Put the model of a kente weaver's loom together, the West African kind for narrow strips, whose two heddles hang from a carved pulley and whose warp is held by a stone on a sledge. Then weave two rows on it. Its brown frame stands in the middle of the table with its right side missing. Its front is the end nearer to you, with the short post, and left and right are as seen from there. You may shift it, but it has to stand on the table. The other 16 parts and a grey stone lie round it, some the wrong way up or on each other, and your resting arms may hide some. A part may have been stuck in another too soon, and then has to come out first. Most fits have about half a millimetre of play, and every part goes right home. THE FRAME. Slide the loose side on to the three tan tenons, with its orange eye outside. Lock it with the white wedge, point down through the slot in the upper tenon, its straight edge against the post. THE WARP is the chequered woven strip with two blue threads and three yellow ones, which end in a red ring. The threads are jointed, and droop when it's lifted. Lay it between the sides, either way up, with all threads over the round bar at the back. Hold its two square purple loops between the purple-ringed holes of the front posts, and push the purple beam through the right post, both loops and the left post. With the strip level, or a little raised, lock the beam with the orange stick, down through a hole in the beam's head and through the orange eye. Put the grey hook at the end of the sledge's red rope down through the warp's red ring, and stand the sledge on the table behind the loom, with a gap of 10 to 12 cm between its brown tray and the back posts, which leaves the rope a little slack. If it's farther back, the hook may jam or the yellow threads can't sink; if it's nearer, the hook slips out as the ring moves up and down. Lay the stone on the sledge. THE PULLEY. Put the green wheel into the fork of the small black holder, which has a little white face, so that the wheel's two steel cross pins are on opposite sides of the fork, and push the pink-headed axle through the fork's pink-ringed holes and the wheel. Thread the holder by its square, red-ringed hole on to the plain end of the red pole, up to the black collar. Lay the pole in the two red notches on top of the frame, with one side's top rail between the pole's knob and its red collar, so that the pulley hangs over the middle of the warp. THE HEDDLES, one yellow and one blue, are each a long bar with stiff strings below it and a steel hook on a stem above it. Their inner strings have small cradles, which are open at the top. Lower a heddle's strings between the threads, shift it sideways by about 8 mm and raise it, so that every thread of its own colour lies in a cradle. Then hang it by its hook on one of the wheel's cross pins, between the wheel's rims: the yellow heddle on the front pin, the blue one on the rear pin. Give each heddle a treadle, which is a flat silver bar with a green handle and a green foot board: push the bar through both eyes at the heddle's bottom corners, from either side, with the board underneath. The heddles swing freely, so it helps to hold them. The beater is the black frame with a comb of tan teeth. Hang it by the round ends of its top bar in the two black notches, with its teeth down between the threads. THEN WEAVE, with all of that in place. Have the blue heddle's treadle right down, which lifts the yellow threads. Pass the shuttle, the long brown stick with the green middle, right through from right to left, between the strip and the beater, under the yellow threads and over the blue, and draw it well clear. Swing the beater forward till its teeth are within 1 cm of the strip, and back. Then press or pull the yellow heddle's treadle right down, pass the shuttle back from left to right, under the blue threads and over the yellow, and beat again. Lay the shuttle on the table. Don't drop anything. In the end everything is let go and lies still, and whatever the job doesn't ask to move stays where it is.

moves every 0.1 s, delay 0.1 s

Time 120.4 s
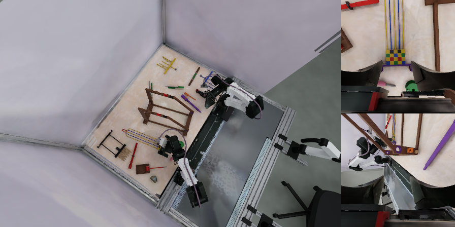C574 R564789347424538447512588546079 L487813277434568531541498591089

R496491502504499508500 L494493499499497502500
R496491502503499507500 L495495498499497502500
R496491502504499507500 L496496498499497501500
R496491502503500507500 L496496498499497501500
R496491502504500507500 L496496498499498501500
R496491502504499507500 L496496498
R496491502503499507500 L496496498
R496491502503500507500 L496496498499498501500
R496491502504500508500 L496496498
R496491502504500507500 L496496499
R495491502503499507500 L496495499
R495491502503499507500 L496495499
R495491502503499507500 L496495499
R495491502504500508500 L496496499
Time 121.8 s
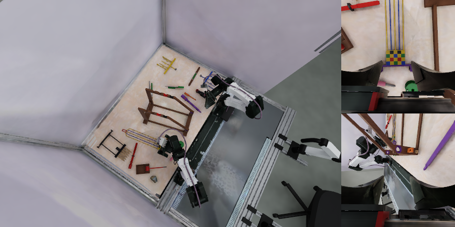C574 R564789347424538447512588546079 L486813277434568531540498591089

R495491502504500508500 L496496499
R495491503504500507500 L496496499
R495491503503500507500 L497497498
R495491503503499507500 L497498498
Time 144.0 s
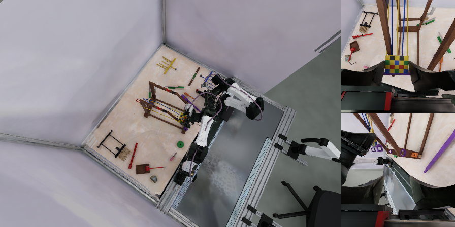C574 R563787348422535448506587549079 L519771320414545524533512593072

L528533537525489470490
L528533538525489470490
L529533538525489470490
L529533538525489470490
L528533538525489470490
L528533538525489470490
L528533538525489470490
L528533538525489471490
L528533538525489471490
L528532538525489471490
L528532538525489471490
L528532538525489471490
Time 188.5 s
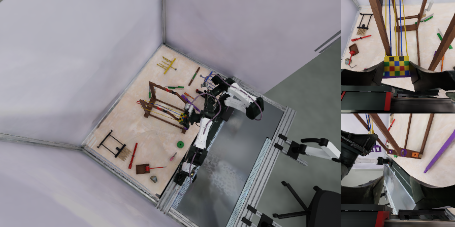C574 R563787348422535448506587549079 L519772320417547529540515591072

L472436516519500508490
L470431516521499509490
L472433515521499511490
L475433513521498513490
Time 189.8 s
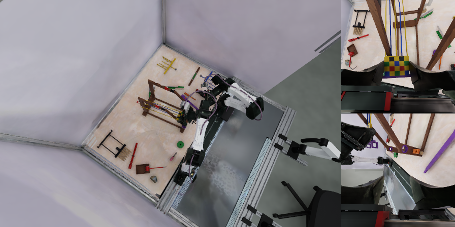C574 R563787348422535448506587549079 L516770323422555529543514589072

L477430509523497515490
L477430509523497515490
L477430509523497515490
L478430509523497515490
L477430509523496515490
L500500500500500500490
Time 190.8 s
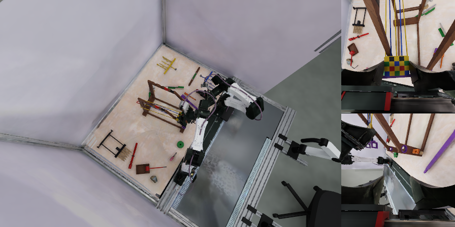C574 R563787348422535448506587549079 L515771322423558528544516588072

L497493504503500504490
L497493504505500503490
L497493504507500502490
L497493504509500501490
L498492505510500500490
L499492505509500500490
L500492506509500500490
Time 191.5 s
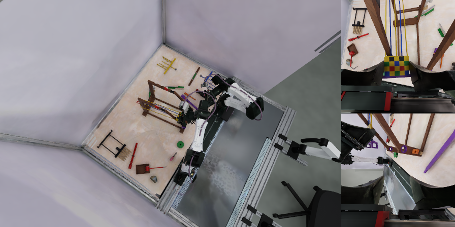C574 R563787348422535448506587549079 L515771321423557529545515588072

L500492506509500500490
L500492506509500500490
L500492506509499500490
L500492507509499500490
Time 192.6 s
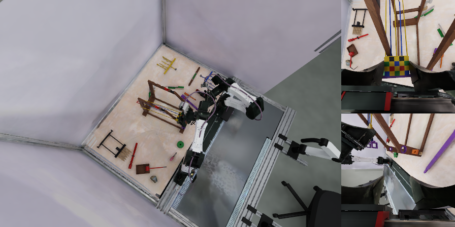C574 R563787348422535448506587549079 L515771321423557530545515588072

L499493507508499500490
L499493507508498500490
L500493507507498499490
L500493507507498499490
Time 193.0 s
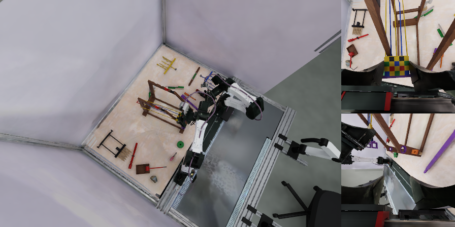C574 R563787348422535448506587549079 L515771321423556530545514588072

L500493507507498499490
L500493507507498499490
L501493507507499499490
L501492507507499499490
L501493507507499499490
L501493507507498499490
L501493507507499499490
L501493507507499499490
L500493506506499501490
L499493505505499502490
L499493505505499502490
L498493505505499502490
L497493505505499502490
L497493505505499502490
L498493505505499502490
L498493505505499502490
L498493505505499502490
L497493505505499502490
L498493505505499502490
L498493505505499502490
L498493505505499502490
L497493505505499502490
L498493505505499502490
L498494505505499502490
L498494505505499502490
L498494505505499502490
L498494505505499502490
L498494505505499502490
L497494505505499502490
L497494505505499502490
L498494505505499502490
L498494505504499502490
L498494505504499502490
L498494505505499502490
L498494505505499502490
L497492505504499502490
L496491505504499502490
L495490505504500503490
L496489506504500503490
L496488506503500503490
L495486506503500504490
L495486506503501504490
L495486506503501504490
L495486506503500504490
L495486506503500504490
L495486506503500504490
L495486506503501504490
L495486506503501504490
L495486506503500504490
L493486504503500507490
L491487502503500510490
L488486500501500511490
L486486497500500512490
L484486495497499510490
L483485493494499507490
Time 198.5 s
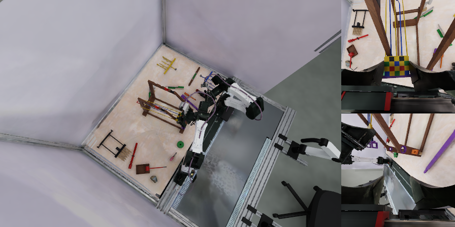C574 R563787348422535448506587549079 L515771321423556531545514588072

L483485493494499507490
L483485494494500507490
L484485494494500507490
L484485494495499510490
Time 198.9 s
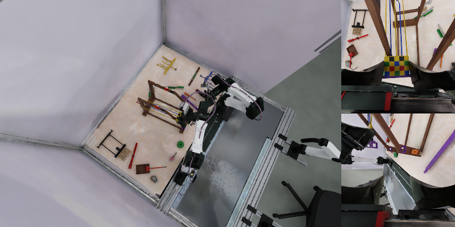C574 R563787348422535448506587549079 L515771321423556531546514588072

L484485494497499512490
L484485494496499511490
L484485494495499510490
L484485494495499510490
L484485494495499510490
L484485494495499510490
L484485494495499510490
L484485494496499510490
L484486494496500510490
L485487493496500510490
L486488493497499509490
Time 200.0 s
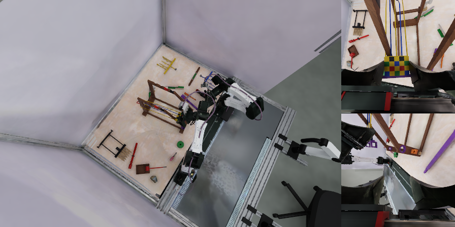C574 R563787348422535448506587549079 L514770321423556530546516587072

L487488494498499509490
L487488494498499509490
L488488494498499509490
L491494494496500507490
L494500493495500504490
L497505492493501502490
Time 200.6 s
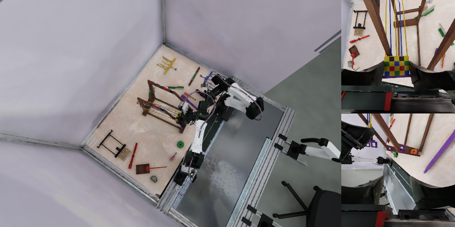C574 R563787348422535448506587549079 L514770321423556530546517587072

L499508492492501501490
L500510493492501501490
L500509493493501501490
L501512493492501500490
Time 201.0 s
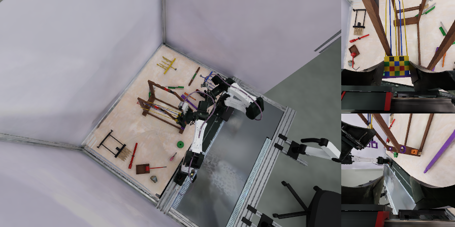C574 R563787348422535448506587549079 L514771320424558529546517587072

L502514493491502499490
L504517492490502498490
L505520492490502497490
L506521492489502496490
L506521492489502496490
L506521492489503496490
L506521492489503496490
L506521492489503496490
L506521492489503496490
L506521492489502496490
L506521492490502496490
L506520493490502496490
L506520493490502496490
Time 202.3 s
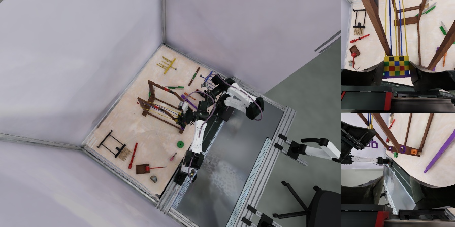C574 R563787348422535448506587549079 L514771320424558529547518587072

L506520493490502496490
L507520493491502496490
L507520493491502496490
L507519493492501496490
L507518493493501496490
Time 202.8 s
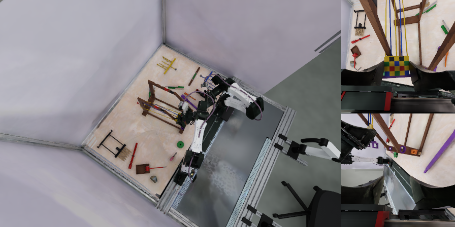C574 R563787348422535448506587549079 L514771320424558529547520586072

L507518493493501496490
L507519493493501496490
L507518493493501496490
L507518493493501496490
L507519493493501496490
L507518493493501496490
L507518493493501496490
L507519493493501496490
L507519493493501496490
L507519493493501496490
L507518493493501496490
L507518493493501496490
R491506508503500492463 L507518493493501496490
R483512515506500484463 L507518493493501496490
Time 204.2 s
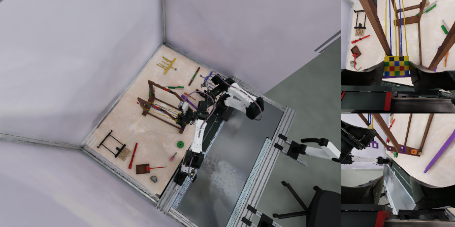C574 R563787348422535448507587549074 L514771320424558529547520586072

R475517523509500478473 L507518493493501496490
R469519531512503475500 L507518493493501496490
R466520536514505475500 L507518493493501496490
R466521536516505475500 L507518493493501496490
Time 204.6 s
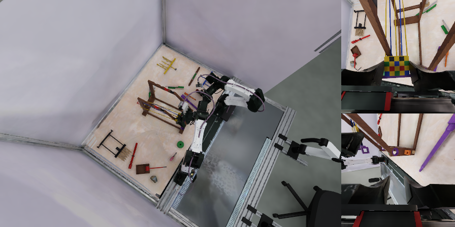C574 R557791351434552446522582552042 L514771320424558529547520586072

R467521536517505475500 L507518493493501496490
R467521536517505475500 L507518493493501496490
R469522535517504475500 L507518493493501496490
R471522534517504475500 L507518493493501496490
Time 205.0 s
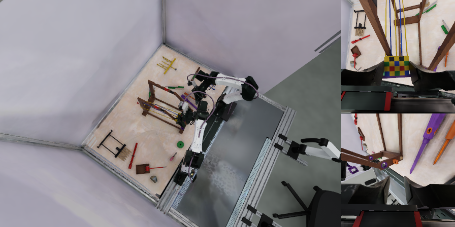C574 R548797359451573453542567561042 L514771320424558529547520586072

R473521533517503474500 L507518493493501496490
R477521531516503473500 L507518493493501496490
R479521530515503472500 L507518493493501496490
R482521529515503471500 L507518493493501496490
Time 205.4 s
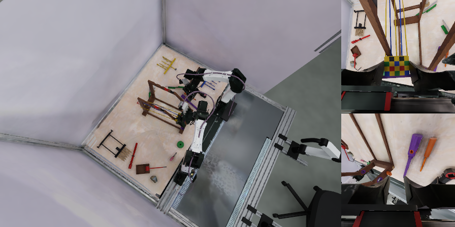C574 R537803368469588464555548568042 L514771320424558529547520586072

R485519526514502472500 L507518493493501496490
R489516523513502474500 L507518493493501496490
R495513519511502477500 L507518493493501496490
R502508513508502482500 L507518493493501496490
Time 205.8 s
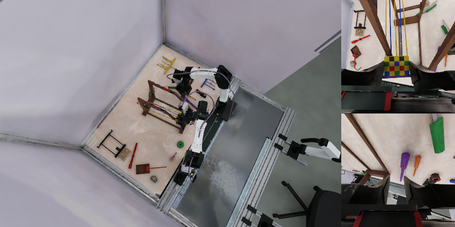C574 R528809376489596474564527572042 L514771320424558529547520586072

R504506510507501484500 L507518493493501496490
R504504508507501486500 L507518493493501496490
R501504508507500487500 L507518493493501496490
R501505507506500488500 L507518493493501496490
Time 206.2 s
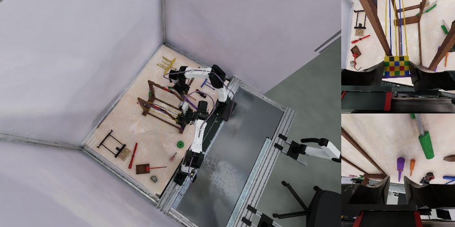C574 R526811379500598478567516572042 L514771320424558529547520586072

R502505506506500488500 L507518493493501496490
R502504507505500488500 L507518493493501496490
R501504506506500488500 L507518493493501496490
R503503505505500490500 L507518493493501496490
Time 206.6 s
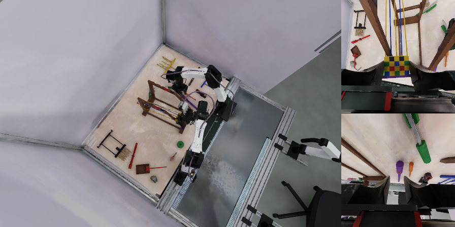C574 R524813381507598480568510572042 L514771320424558529547520586072

R506502503504500492500 L507518493493501496490
R508500501504500493500 L507518493493501496490
R506499501503500494500 L507518493493501496490
R505500501503500495500 L507518493493501496490
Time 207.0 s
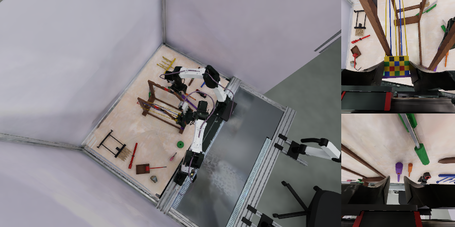C574 R524813381511598482569506572042 L514771320424558529547520586072

R504500501503500495500 L507518493493501496490
R505501501503500495500 L507518493493501496490
R505501501503500495500 L507518493493501496490
R505501501503500495500 L507518493493501496490
R505501501503500495500 L507518493493501496490
R505501501503500496500 L507518493493501496490
R505501501503500496500 L507518493493501496490
R505501501503500496500 L507518493493501496490
R505501501503500496500 L507518493493501496490
R505501501503500496500 L507518493493501496490
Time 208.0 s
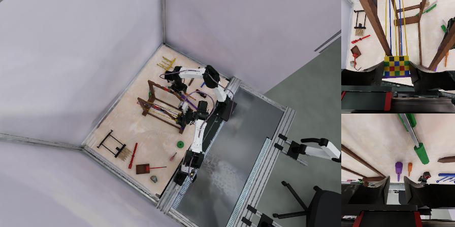C574 R524813381511598482569506572042 L514771320424558529547520586072

R504501501503499496500 L507518493493501496490
R504501500502499496500 L507518493493501496490
R502501500 L507518493493501496490
L507518493493501496490
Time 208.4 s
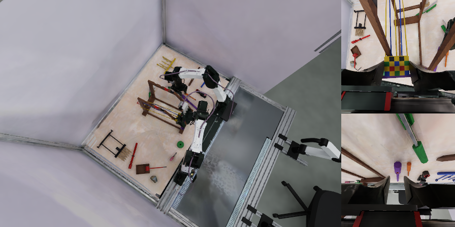C574 R525813382514598484569502573042 L514771320424558529547520586072

L507518493493501496490
L507518493493501496490
L507518493493501496490
R500507500 L507518493493501496490
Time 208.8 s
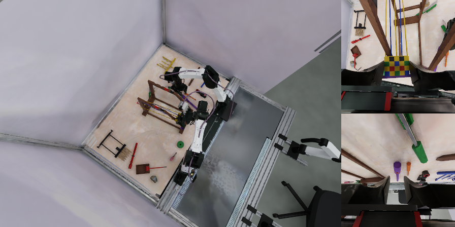C574 R525813382515598484569501573042 L514771320424558529547520586072

R501515499 L507518493493501496490
R502520499 L507518493493501496490
R503523498 L507518493493501496490
R502523498 L507518493493501496490
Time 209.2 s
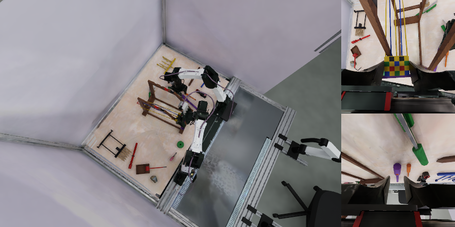C574 R525816382516598484569501573042 L514771320424558529547520586072

R500517499 L507518493493501496490
R499515499 L507518493493501496490
R500514499 L507518493493501496490
R502515499 L507518493493501496490
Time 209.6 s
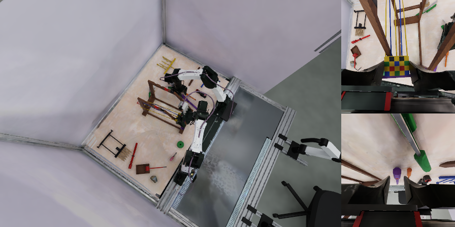C574 R525819381515598484569501573042 L514771320424558529547520586072

R503516499 L507518493493501496490
R502516499 L507518493493501496490
R502513499 L507518493493501496490
R502510499 L507518493493501496490
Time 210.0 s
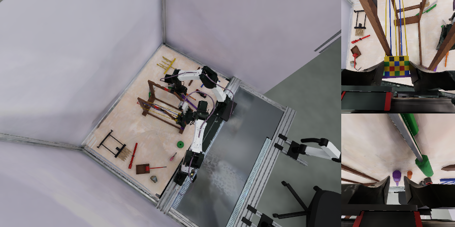C574 R526822381516598484569501573042 L514771320424558529547520586072

R502508499 L507518493493501496490
R502507499 L507518493493501496490
R502506499 L507518493493501496490
R503506499 L507518493493501496490
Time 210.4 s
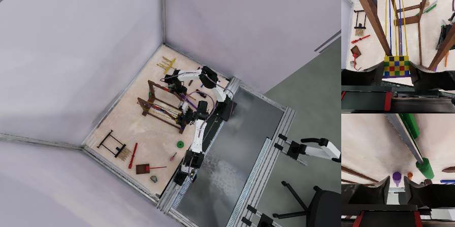C574 R525823381515598484569501573042 L514771320424558529547520586072

R503506499 L507518493493501496490
R503506499 L507518493493501496490
R503506499 L507518493493501496490
R503506499 L507518493493501496490
R502505499 L507518493493501496490
R501503499 L507518493493501496490
L507518493493501496490
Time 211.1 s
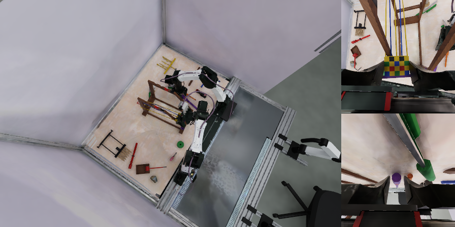C574 R526824381515598484569501573042 L514771320424558529547520586072

L507518493493501496490
L507518493493501496490
R500500500500501500460 L507518493493501496490
R500500500500501500460 L507518493493501496490
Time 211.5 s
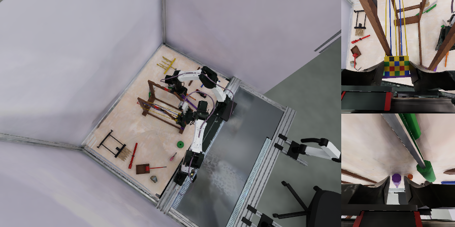C574 R526825381515598484569501573035 L514771320424558529547520586072

R500499500500500500472 L507518493493501496490
R500499500500500500476 L507518493493501496490
R500499500500500500476 L507518493493501496490
R500499500500500500476 L507518493493501496490
L507518493493501496490
L507518493493501496490
L507518493493501496490
L507518493493501496490
L507518493493501496490
L507518493493501496490
L507518493493501496490
L507518493493501496490
R501486501500501500490 L507518493493501496490
R501473502499502500490 L507518493493501496490
R502464506498505502490 L507518493493501496490
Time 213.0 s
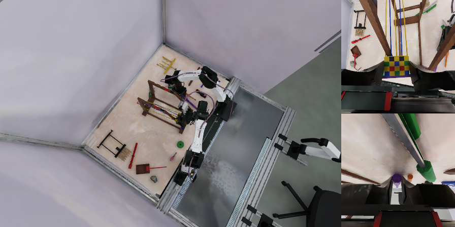C574 R526824381516597484569501572024 L514771320424558529547520586072

R501456511496509505490 L507518493493501496490
R504456519494515508490 L507518493493501496490
R506457524492519511490 L507518493493501496490
R506460528490522512490 L507518493493501496490
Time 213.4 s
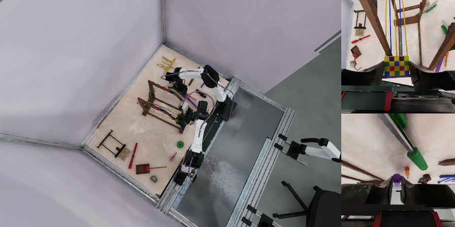C574 R528818384514597481574503568024 L514771320424558529547520586072

R505463526489523513490 L507518493493501496490
R505466522488523513490 L507518493493501496490
R503467521487523514490 L507518493493501496490
R498466521489523514490 L507518493493501496490
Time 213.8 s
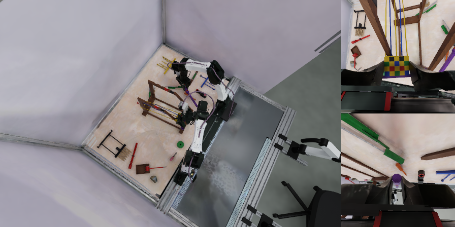C574 R530811394499596472586515548024 L514771320424558529547520586072

R493466520489524514490 L507518493493501496490
R482466521492525514490 L507518493493501496490
R472464524494526515490 L507518493493501496490
R463462527496527515490 L507518493493501496490
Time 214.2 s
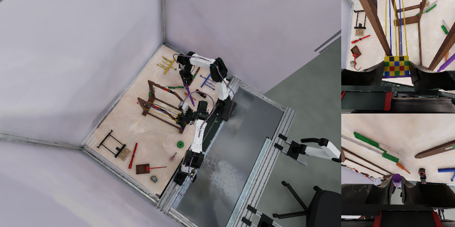C574 R530806401485593465594524526024 L514771320424558529547520586072

R459464530497527515490 L507518493493501496490
R457466532498528515490 L507518493493501496490
R457470534497529514490 L507518493493501496490
R458473535497529514490 L507518493493501496490
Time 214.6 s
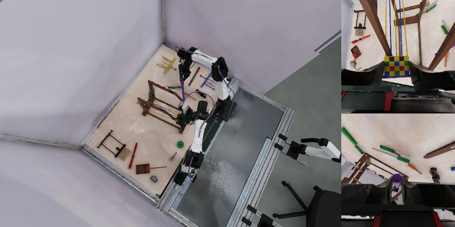C574 R521799408469590470594533502024 L514771320424558529547520586072

R457474537496529514490 L507518493493501496490
R457474538497529514490 L507518493493501496490
R456474539497529514490 L507518493493501496490
R458474535498527513490 L507518493493501496490
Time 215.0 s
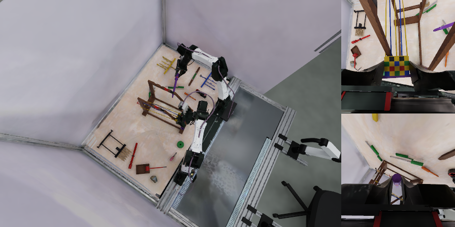C574 R511794416456587479589539477024 L514771320424558529547520586072

R460474531498524513490 L507518493493501496490
R464476519499518512490 L507518493493501496490
R468479510500514510490 L507518493493501496490
R471481498501508509490 L507518493493501496490
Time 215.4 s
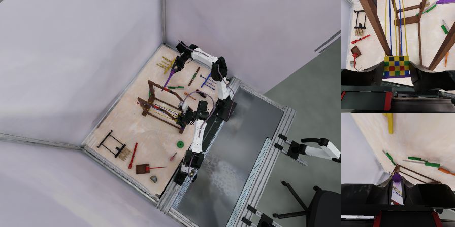C574 R503791422448584487579543457024 L514771320424558529547520586072

R473482488502505507490 L507518493493501496490
R477483484502503507490 L507518493493501496490
R480482483503502506490 L507518493493501496490
R482478483504502507490 L507518493493501496490
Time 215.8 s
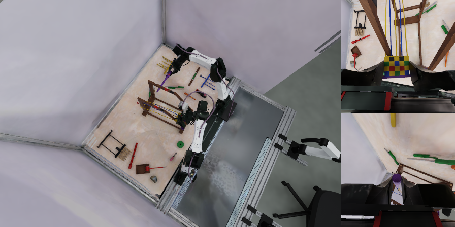C574 R497791417447584487577542453024 L514771320424558529547520586072

R481472484505502508490 L507518493493501496490
R482470484505502509490 L507518493493501496490
R483470487505501509490 L507518493493501496490
R486472490505501508490 L507518493493501496490
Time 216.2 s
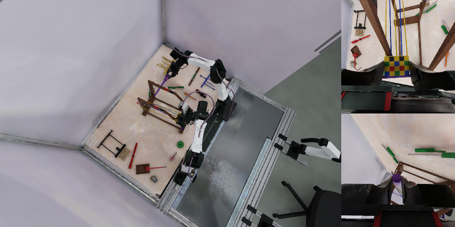C574 R493791410448584488578541452024 L514771320424558529547520586072

R489474497505501508490 L507518493493501496490
R490475498504501508490 L507518493493501496490
R491474498504501508490 L507518493493501496490
R490474497504501509490 L507518493493501496490
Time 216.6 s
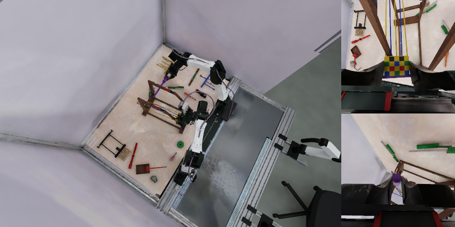C574 R491791407448584488578541452024 L514771320424558529547520586072

R489474495505501509490 L507518493493501496490
R489473494505500509490 L507518493493501496490
R490473496505500509490 L507518493493501496490
R491473499504500509490 L507518493493501496490
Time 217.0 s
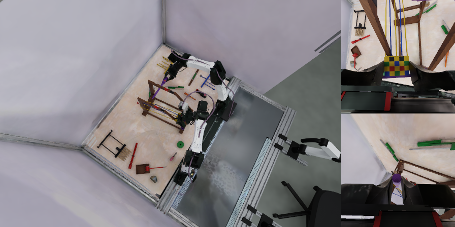C574 R490791404448585488577541452024 L514771320424558529547520586072

R493474502504501509490 L507518493493501496490
R494474504504501509490 L507518493493501496490
R494474503504500509490 L507518493493501496490
R494474503504500509490 L507518493493501496490
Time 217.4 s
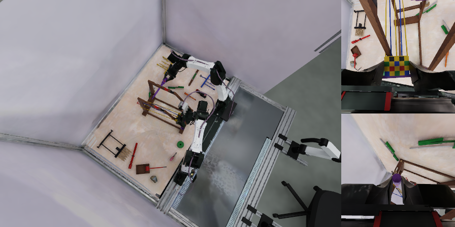C574 R489791404448584489577541452024 L514771320424558529547520586072

R494474503504500509490 L507518493493501496490
R494474503504500509490 L507518493493501496490
R494474503504500509490 L507518493493501496490
R494474503504500508490 L507518493493501496490
R494474503504500508490 L507518493493501496490
R495476503504500508490 L507518493493501496490
R495480503504500507490 L507518493493501496490
